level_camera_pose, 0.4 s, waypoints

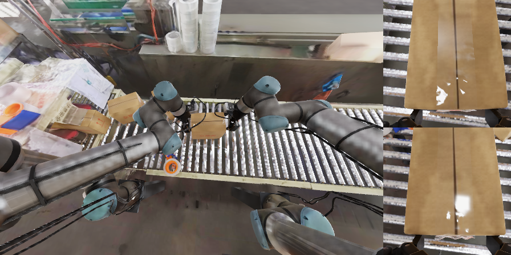R 182 602 287, -26 97 0, -2 0 100, 88. L -32 604 282, 26 97 0, 2 0 -100, 88. Camera 740, -3 92 39, 100 4 0
R545651322474597500498500600088 L492651320526597500502500400088

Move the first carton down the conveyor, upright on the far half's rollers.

R544648321473596500497499600088 L494648320528596501501500400088
